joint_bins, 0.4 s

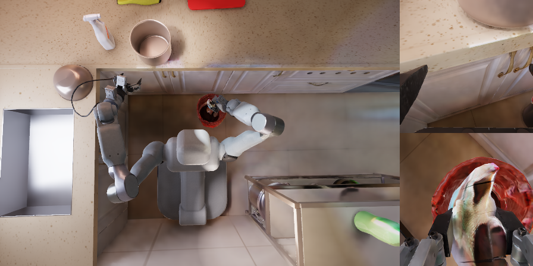R joints -83 -67 28 135 118 -5 -12, 331 -157 452, 22 34 -92, 75 -66 -6, 40. L joints 33 74 -5 -115 -137 26 34, 424 321 840, 79 -24 -57, -29 -96 1, 101. Camera 20 8 1942, 8 -4 -100, -3 -100 4

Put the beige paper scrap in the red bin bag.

84 132 135 123 122 141 163 83 128 128 128 128 128 128 128 255
